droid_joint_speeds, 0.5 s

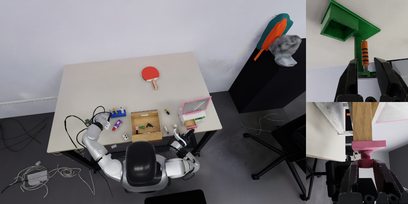R joints -8 -41 33 -15 40 91 -92, 252 -308 67, 66 -75 0, -1 0 100, 20. L joints -91 57 -126 24 4 18 -59, 344 346 74, 20 62 -76, -95 31 1, 23. Camera -134 -40 1051, 54 -2 -84, -5 -100 -1

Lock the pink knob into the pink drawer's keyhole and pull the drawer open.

[0.18, -0.02, -0.05, -0.15, -0.08, 0.00, 0.00, 1.00, 0.00, 0.00, 0.00, 0.00, 0.00, 0.00, 0.00, 0.71]
